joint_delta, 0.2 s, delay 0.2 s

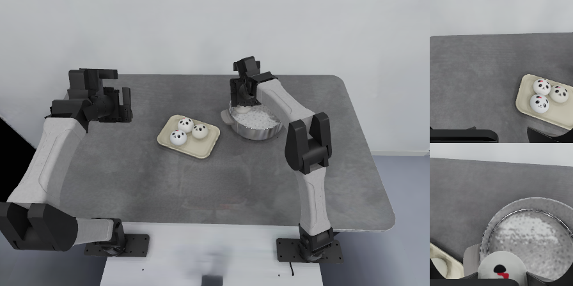R joints 23 126 114 -40 7 13, 505 -104 136, 62 12 -78, 14 -99 -5, 58. L joints 0 73 76 -44 1 1, 339 303 259, 76 -1 -65, -2 -100 -1, 74. Camera -176 -31 866, 57 3 -82, 3 -100 -2

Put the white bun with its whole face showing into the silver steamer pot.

R427566477519481465495
